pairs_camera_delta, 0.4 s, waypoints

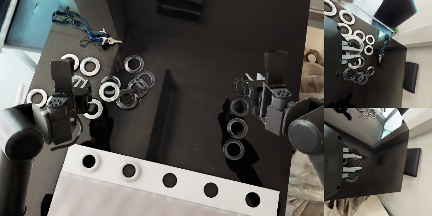R 264 -84 893, -3 -45 89, 100 -6 1, 30. L -228 -65 889, 5 -46 89, 100 7 -2, 13. Camera 968, 0 -25 -97

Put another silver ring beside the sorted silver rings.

R: position x=+0 y=+0 z=+0 grip=+1 | L: position x=-107 y=-52 z=+76 rotation rx=+0.0 ry=-6.2 rz=-25.5 grip=-13
